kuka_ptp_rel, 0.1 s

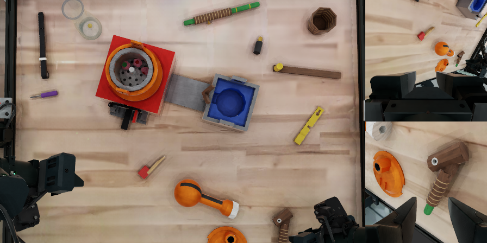R joints 63 83 37 -17 25 137, -235 -248 67, -16 58 -80, 10 -80 -59, 31. L joints -19 56 52 -49 0 61, -93 218 204, -21 -59 -78, 22 -80 56, 35. Camera -4 4 865, 4 1 -100, -1 -100 -1

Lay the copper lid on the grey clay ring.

R: PTP_REL {A1 -2.91, A2 0.58, A3 1.58, A4 -1.20, A5 -3.30, A6 -10.60}
R: GRIP(36.8)
L: GRIP(35.4)
